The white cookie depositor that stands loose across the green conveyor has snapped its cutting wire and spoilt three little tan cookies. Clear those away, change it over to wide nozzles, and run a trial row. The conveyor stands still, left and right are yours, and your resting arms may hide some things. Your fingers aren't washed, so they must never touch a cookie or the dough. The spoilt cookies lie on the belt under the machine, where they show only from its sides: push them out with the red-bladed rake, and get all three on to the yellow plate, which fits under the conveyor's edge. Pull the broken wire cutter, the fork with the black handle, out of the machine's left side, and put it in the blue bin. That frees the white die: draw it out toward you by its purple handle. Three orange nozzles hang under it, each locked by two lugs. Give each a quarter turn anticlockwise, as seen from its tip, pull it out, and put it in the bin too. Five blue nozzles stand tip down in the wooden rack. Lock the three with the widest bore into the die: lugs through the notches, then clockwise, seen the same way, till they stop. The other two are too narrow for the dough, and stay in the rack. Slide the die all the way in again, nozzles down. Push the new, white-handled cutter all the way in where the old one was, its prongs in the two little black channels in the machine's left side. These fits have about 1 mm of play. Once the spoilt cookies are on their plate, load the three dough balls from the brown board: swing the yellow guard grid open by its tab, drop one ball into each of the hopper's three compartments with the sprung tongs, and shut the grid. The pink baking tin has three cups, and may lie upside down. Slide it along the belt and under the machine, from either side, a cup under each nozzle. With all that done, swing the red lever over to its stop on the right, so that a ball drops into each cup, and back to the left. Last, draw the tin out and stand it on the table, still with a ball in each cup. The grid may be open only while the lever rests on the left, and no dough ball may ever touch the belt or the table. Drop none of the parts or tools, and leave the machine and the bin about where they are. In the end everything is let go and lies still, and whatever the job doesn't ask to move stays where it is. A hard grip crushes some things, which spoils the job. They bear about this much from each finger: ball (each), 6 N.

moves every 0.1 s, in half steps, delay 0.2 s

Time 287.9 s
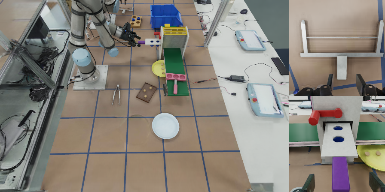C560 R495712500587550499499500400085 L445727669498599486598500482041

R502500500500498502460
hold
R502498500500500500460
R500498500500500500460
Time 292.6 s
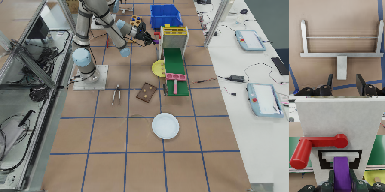C560 R523711499586550499499500400027 L445727669498599486598500482041

R510502500
R510502500
R508502500
R508502500
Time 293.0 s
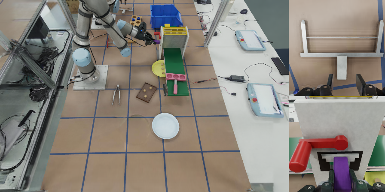C560 R524711499586550499499500400027 L445727669498599486598500482041

R508502500
R508502500
R510502500
R508502500
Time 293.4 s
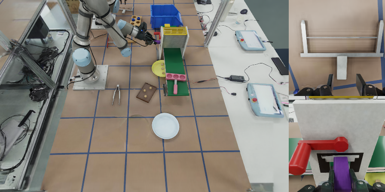C560 R525711499586550499499500400027 L445727669498599486598500482041

R506502500
R506500500
R504500500
hold
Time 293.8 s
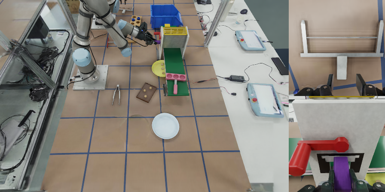C560 R526711500586551499499500400027 L445727669498599486598500482041

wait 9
R504500500500500498515
R504500500500500498515
R502500500500500498515
R502500500500500500515
R502500500500500500512
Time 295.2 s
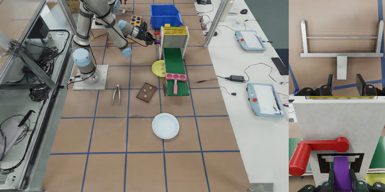C560 R526711500586550500499500400028 L445727669498599486598500482041

hold
hold
R482496500498500504500
R438484499494500512500
R392476494492500520500
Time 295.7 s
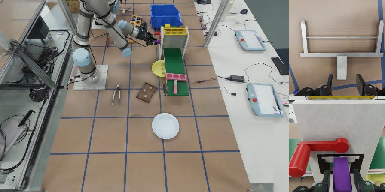C560 R526711500586550499499500400042 L445727669498599486598500482041

R378474492492500522500
R400480492492500518500
R432488493496500512500
R462494497498500506500
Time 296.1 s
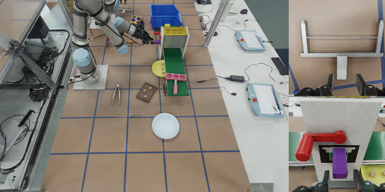C560 R517709499583556498499498400042 L445727669498599486598500482041

R480498498
R490498500
R494500500
hold
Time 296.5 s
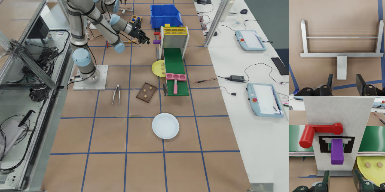C560 R511708498581559497499496400042 L445727669498599486598500482041

hold
hold
R504500494
R512504474498504504500
